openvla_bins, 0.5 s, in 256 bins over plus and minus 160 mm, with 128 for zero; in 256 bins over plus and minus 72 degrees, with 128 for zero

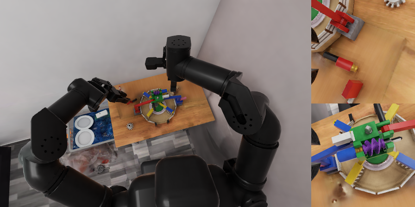R 92 -82 758, 6 52 85, 10 -85 51, 24. L -173 -33 869, 49 15 86, -59 -66 45, 35. Camera 908, -1 -31 -95

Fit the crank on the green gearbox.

128 128 128 128 128 128 65 123 128 133 128 129 143 97
